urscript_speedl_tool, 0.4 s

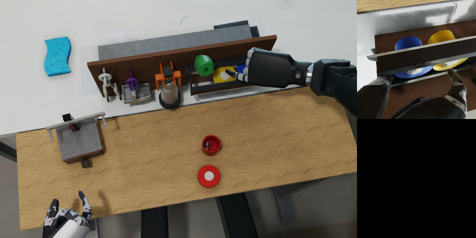R 171 892 418, -31 77 56, -95 -25 -19, 78, tips 6 80 176, 8 173 185, -6 95 121, -25 98 124, -43 98 120. L -241 860 97, -32 34 88, 94 3 33, 44, tips 4 109 164, 5 176 168, 14 112 108, 34 115 106, 51 120 104. Camera 1021, 0 95 31, 100 0 0

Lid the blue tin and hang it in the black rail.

speedl(in_tool([0.000, 0.030, 0.004, 0.00, 0.00, 0.00]), a=5) # right
rq_move(21) # right
set_thumb([0.000, 0.000, 0.000]) # right
set_index([0.000, 0.000, 0.000]) # right
set_middle([0.000, 0.000, 0.000]) # right
set_ring([0.000, 0.000, 0.000]) # right
set_little([0.000, 0.000, 0.000]) # right
speedl(in_tool([0.000, 0.000, 0.000, 0.00, 0.00, 0.00]), a=5) # left
rq_move(123) # left
set_thumb([0.000, 0.000, 0.000]) # left
set_index([0.000, 0.000, 0.000]) # left
set_middle([0.000, 0.000, 0.000]) # left
set_ring([0.000, 0.000, 0.000]) # left
set_little([0.000, 0.000, 0.000]) # left
